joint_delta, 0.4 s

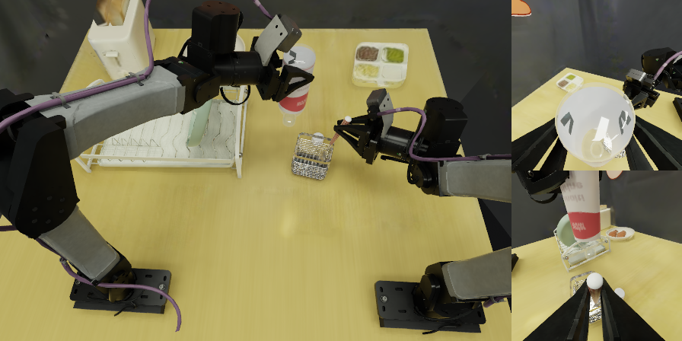R joints 6 88 27 40 -54 -10, 328 -140 169, 47 86 -21, 86 -50 -13, 12. L joints -32 99 74 5 34 11, 379 -41 285, 35 -89 -29, -93 -37 3, 56. Camera -74 7 710, 47 5 -88, 5 -100 -3

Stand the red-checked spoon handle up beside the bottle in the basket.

R500500500500500500488 L420465444556405462489
